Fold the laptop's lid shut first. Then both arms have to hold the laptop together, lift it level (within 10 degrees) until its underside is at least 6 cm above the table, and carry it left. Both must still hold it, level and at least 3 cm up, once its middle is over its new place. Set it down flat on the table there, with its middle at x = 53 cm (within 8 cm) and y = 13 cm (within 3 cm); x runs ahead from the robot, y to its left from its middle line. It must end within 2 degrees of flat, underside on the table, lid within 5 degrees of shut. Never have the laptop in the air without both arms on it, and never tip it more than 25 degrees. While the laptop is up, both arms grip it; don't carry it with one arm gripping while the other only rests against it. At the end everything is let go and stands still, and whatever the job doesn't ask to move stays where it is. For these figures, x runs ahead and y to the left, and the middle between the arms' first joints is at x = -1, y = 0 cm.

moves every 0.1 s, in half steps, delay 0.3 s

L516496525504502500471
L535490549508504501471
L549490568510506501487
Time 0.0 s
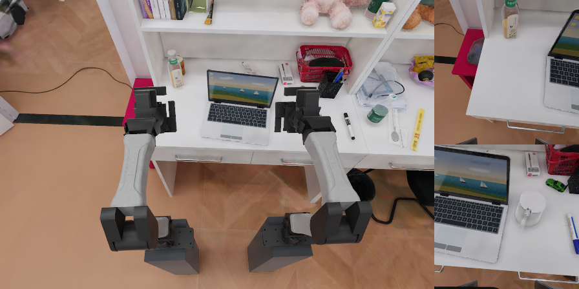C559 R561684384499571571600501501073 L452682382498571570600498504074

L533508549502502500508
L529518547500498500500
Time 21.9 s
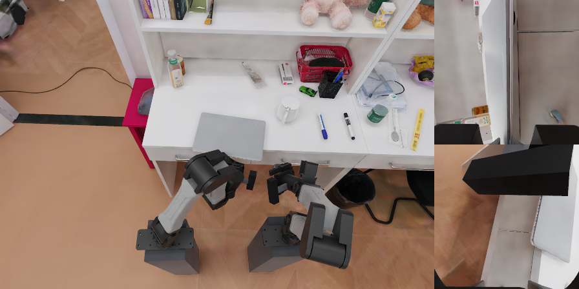C559 R559737359449564558486428568060 L507736381514528595495596473026

R460504526517480508500 L494514475481566512500
R460506526517480506500 L499506474485570510500
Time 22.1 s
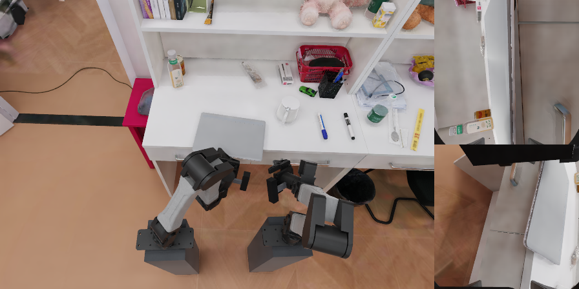C559 R558737363446559560484423562063 L502737381520530593490595472057

R460506524519480506500 L503504472489572507500
R460506524519480506500 L507510471492574505500
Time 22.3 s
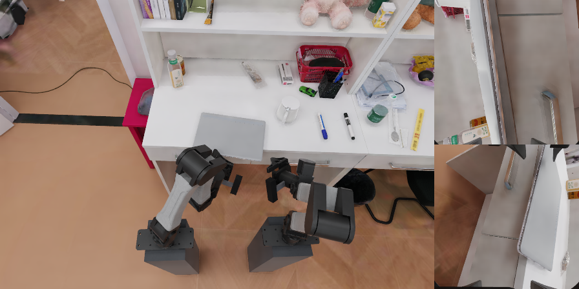C559 R555737366443554562483419555063 L497739380528535589482593469062

R462508522517480506500 L513510473498574500500
R462508524517482504500 L528506481501570494500
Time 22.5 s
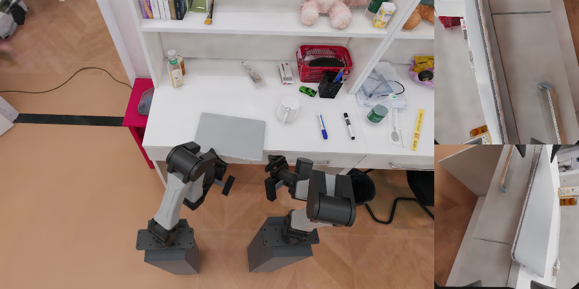C559 R553737370439549563481414548063 L494739381536538585475592469061

R464504528518482504500 L539508486503564490500
R467502531520482504500 L549514483499552490500
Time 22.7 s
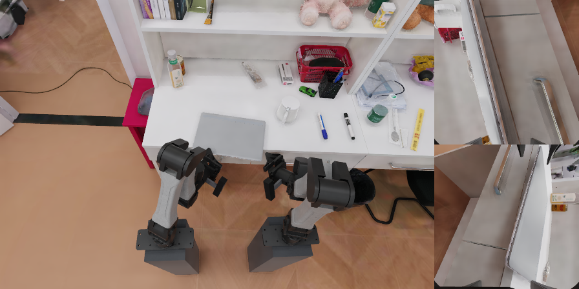C559 R551737372436544563480411541063 L490739382546540579470591472061

R471500535520484502500 L546518475495540490500
R477496532516488502500 L537518470491528491500
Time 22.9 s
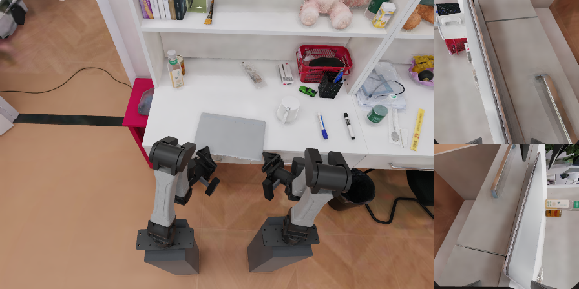C559 R548738374432539562479409534063 L489738383556537574467592479061

R481494530514490501500 L526522479491520491500
R485494528514492501500 L521520488491516493500
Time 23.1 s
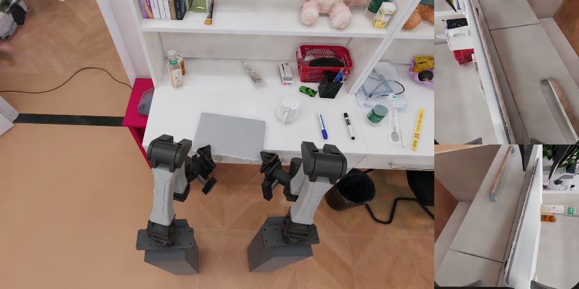C559 R546739375430535562478407529063 L492737384564534569466593485061

R487494527514494501500 L517520490489514493500
R486496523510494501500 L515520489489512493500
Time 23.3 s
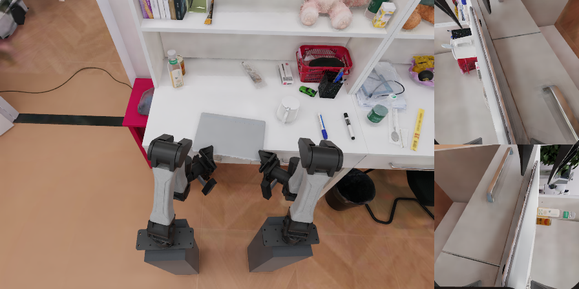C559 R545739377428533561478406524063 L494737384568533566467594488061

R486498523508494501500 L513522491489512493500
R488496525510494501500 L513524491487512493500
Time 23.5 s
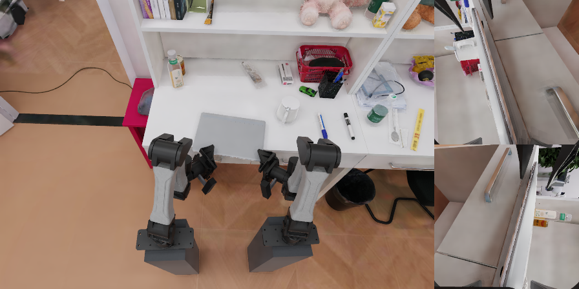C559 R544739378427530561477405520063 L495737385569531565467594490061

R488496525510494501500 L513524491489512493500
R490498519508496501500 L513524485487510493500
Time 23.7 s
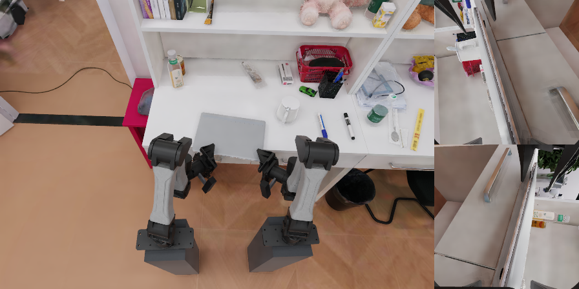C559 R543739379426529561477404518063 L495737386570530565468594491061

R492496517506496499500 L510526479485510495500
R493498515 L510524479485508495500
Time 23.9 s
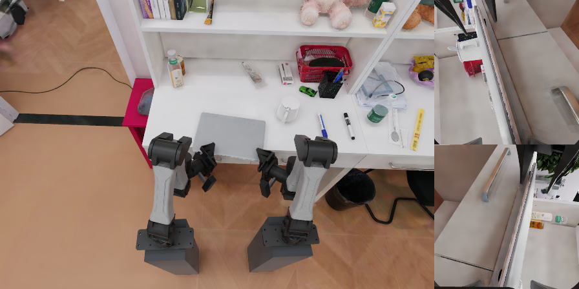C559 R543739380425528561477404516063 L496736388571529564469595492061

R495496515 L508522479487508495500
R496494517 L508522479487508495500
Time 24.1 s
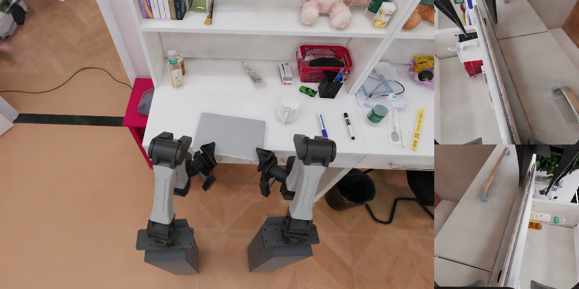C559 R542739380425526561477404514063 L496737388572528564469595493061

R496494517 L508522479487508495500
R497496512 L506520481487506495500
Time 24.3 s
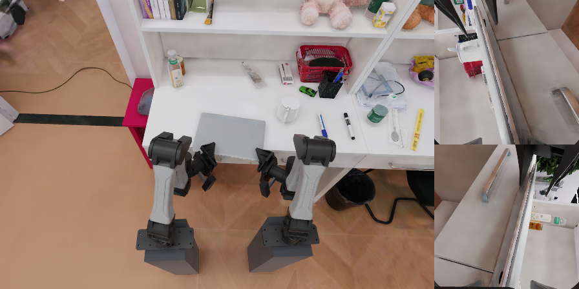C559 R542739380425527560477404514063 L496737388572529563469595492061

R499498506 L504516483490504497500
L501512488492502497500
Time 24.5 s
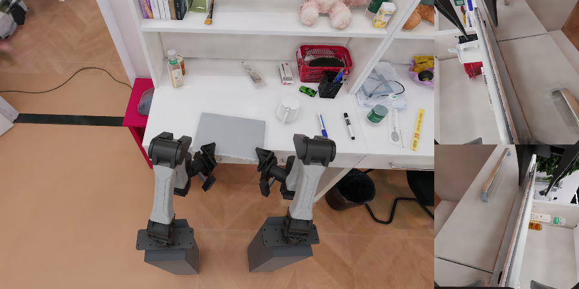C559 R542739381425526560477404513063 L496737387573529562469595492061

L499510490494500499500
L497508492
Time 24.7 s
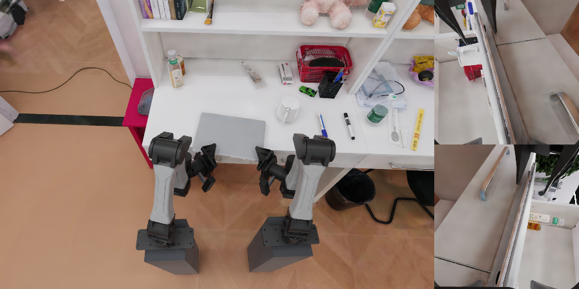C559 R542739382424526560477404513063 L497738387574529560470595491061

L498504496
hold
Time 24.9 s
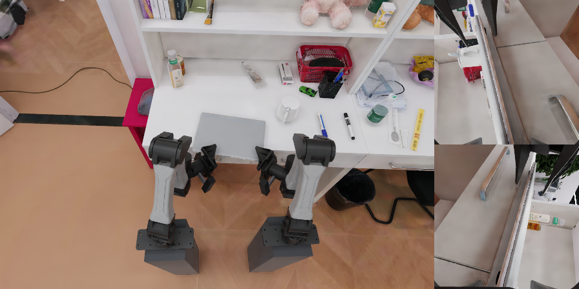C559 R542739382424526560477404512063 L497739386575529559471595490061

hold
R500498500500500500460 L500500500500498500460
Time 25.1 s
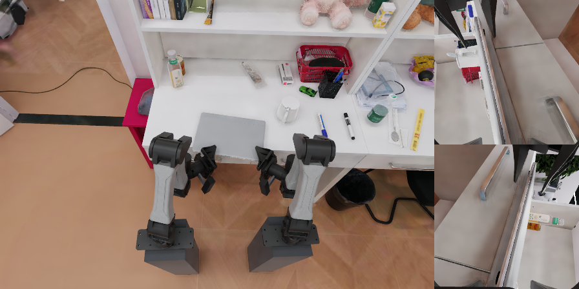C559 R542739382424526560477404512063 L497739385575530559471595489061

R500498500500500500460 L500500500500498502460
R500498500500500500460 L500500500500498502460
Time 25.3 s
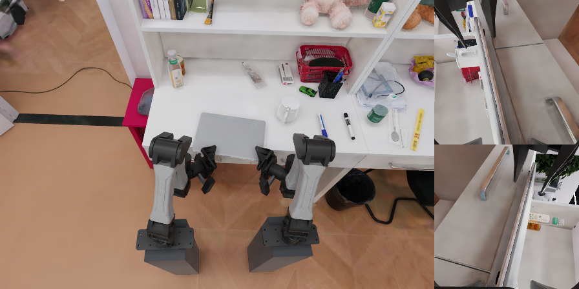C559 R542739382424526560477404512063 L497739385575530559471595488061

R500496500502500500475 L498498502502498502476
R498494502502500502483 L498502502500498502483
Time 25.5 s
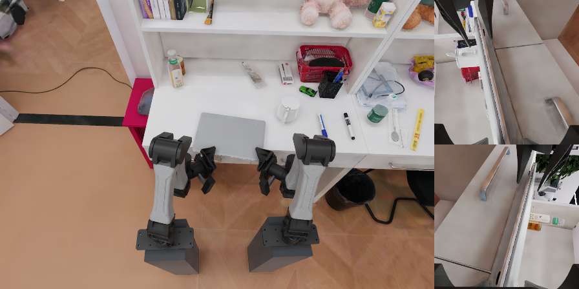C559 R542739382424526560477404513037 L497739385575530559471595488035

R498494500502500502483 L498502502500500502483
R498494500502500502483 L498502502500500502483
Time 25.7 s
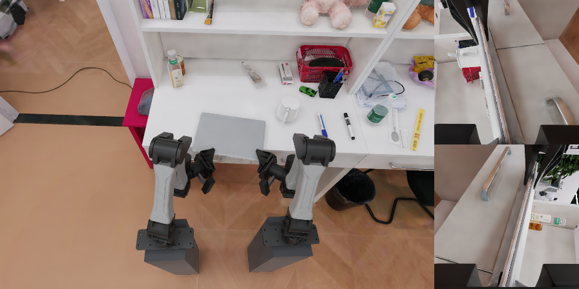C559 R542740382424527560477404513018 L497739385575530559472595488017

R498494500
R498494500
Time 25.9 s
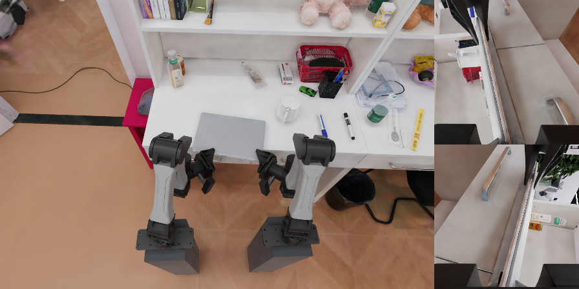C559 R542740382424527560477404513018 L497739385575530559472595488017

R498494500
R498494500
R498494500
R498494500
R498494500
R498494500
R498484504 L500490504507502507490
R499474508 L499478508511504515490
R498450520514498503490 L500452520525506512490
R497426530526496503490 L499428530541508508490
R498398540540496500490 L500398538551508503490
